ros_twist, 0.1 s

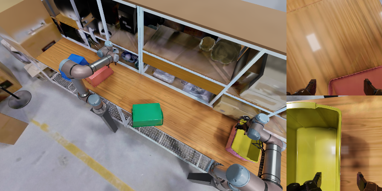R 419 -646 225, 0 -9 -100, 5 99 -9, 68. L 467 833 179, -13 -2 -99, -89 43 11, 88. Camera -303 -58 1479, 41 25 -88, 51 -86 0

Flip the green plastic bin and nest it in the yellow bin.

right_twist: {linear: {x: 0.000, y: 0.000, z: 0.000}, angular: {x: 0.00, y: 0.00, z: 0.00}}
right_gripper: {position: 0.069}
left_twist: {linear: {x: -0.050, y: 0.347, z: 0.018}, angular: {x: 0.03, y: -0.12, z: 0.24}}
left_gripper: {position: 0.088}
